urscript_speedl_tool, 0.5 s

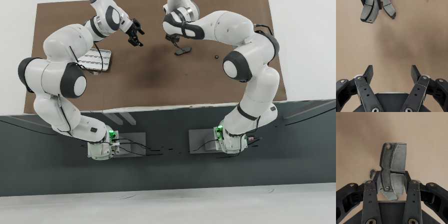R 28 1077 729, -2 100 -3, 28 4 96, 43. L -162 1032 690, 50 87 -4, -8 -1 -100, 76. Camera 1162, -1 97 24, 100 1 0

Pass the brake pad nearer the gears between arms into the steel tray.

speedl(in_tool([0.093, -0.071, -0.003, 0.00, 0.00, -0.24]), a=5) # right
rq_move(246) # right
speedl(in_tool([0.007, -0.002, 0.033, 0.00, 0.00, 0.00]), a=5) # left
rq_move(33) # left
